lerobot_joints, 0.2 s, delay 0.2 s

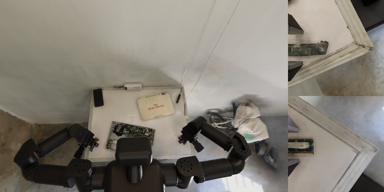R joints -66 -83 87 -125 75 -71 30, 238 -352 24, 0 0 -100, -58 82 0, 46. L joints -57 82 -82 -127 -59 -63 -48, 226 316 24, 0 0 -100, 44 90 0, 48. Camera -3 -30 1266, 44 -3 -90, -3 -100 2
{"right_j1.pos": -66.0, "right_j2.pos": -83.0, "right_j3.pos": 87.2, "right_j4.pos": -125.0, "right_j5.pos": 75.3, "right_j6.pos": -70.7, "right_j7.pos": 29.9, "right_grip.pos": 43, "left_j1.pos": -57.2, "left_j2.pos": 81.7, "left_j3.pos": -81.5, "left_j4.pos": -126.5, "left_j5.pos": -58.6, "left_j6.pos": -62.7, "left_j7.pos": -47.7, "left_grip.pos": 45}

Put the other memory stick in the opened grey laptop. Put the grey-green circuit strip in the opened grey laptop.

{"right_j1.pos": -65.3, "right_j2.pos": -82.4, "right_j3.pos": 87.7, "right_j4.pos": -124.5, "right_j5.pos": 76.9, "right_j6.pos": -69.8, "right_j7.pos": 29.1, "right_grip.pos": 45, "left_j1.pos": -56.4, "left_j2.pos": 81.2, "left_j3.pos": -82.0, "left_j4.pos": -125.9, "left_j5.pos": -60.4, "left_j6.pos": -61.9, "left_j7.pos": -46.6, "left_grip.pos": 46}
